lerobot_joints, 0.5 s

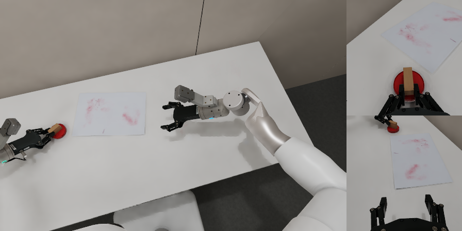R joints 34 58 -51 -87 42 6 50, 452 -155 125, 27 82 -50, 95 -31 0, 71. L joints -36 52 48 -52 -41 -5 -55, 539 295 35, 48 -72 -50, -83 -56 1, 16. Camera 148 -105 827, 39 -10 -91, -25 -97 0
{"right_j1.pos": 34.5, "right_j2.pos": 57.6, "right_j3.pos": -50.7, "right_j4.pos": -87.2, "right_j5.pos": 41.9, "right_j6.pos": 5.5, "right_j7.pos": 49.8, "right_grip.pos": 98, "left_j1.pos": -35.6, "left_j2.pos": 51.5, "left_j3.pos": 47.6, "left_j4.pos": -52.3, "left_j5.pos": -41.1, "left_j6.pos": -5.5, "left_j7.pos": -54.6, "left_grip.pos": 23}

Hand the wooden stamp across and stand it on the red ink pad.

{"right_j1.pos": 34.5, "right_j2.pos": 57.6, "right_j3.pos": -50.7, "right_j4.pos": -87.2, "right_j5.pos": 41.9, "right_j6.pos": 5.5, "right_j7.pos": 49.8, "right_grip.pos": 100, "left_j1.pos": -35.0, "left_j2.pos": 54.1, "left_j3.pos": 47.1, "left_j4.pos": -55.2, "left_j5.pos": -42.3, "left_j6.pos": -4.4, "left_j7.pos": -55.0, "left_grip.pos": 100}
